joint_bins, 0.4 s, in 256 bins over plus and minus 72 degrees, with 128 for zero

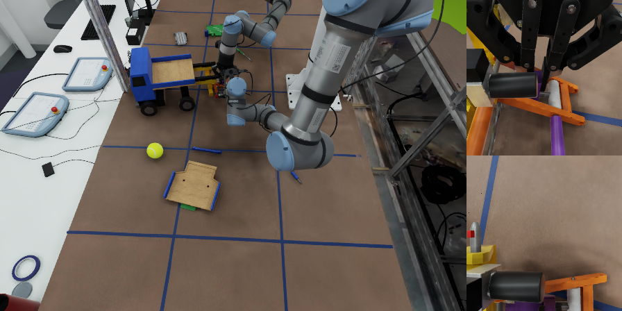R joints 28 -42 83 -84 99 150, 474 -8 65, 16 4 -99, -96 -21 -17, 13. L joints -29 -119 -78 -160 -111 -7, 434 75 39, 13 -64 -75, -98 -20 0, 13. Camera 379 1118 998, 2 -57 -82, -100 -3 0

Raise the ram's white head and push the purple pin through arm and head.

128 128 128 128 128 128 0 126 126 130 129 123 133 0
